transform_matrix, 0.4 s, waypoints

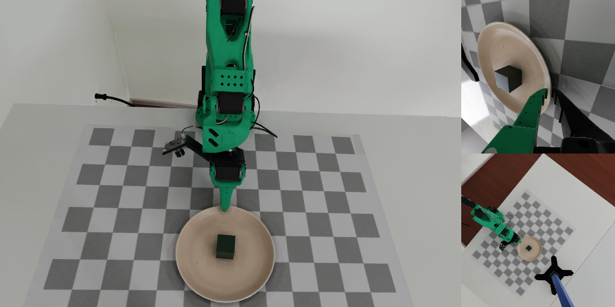R 177 6 25, 52 3 -86, -86 -3 -52, 4. Camera 415 -10 469, -61 4 -79, -3 100 7
matrix: 0.035 -0.855 0.517 0.177 -0.999 -0.025 0.025 0.006 -0.009 -0.517 -0.856 0.025; gripper: 0.004

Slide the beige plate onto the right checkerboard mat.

matrix: -0.208 -0.839 0.503 0.167 -0.978 0.183 -0.099 -0.039 -0.009 -0.513 -0.859 0.024; gripper: 0.000
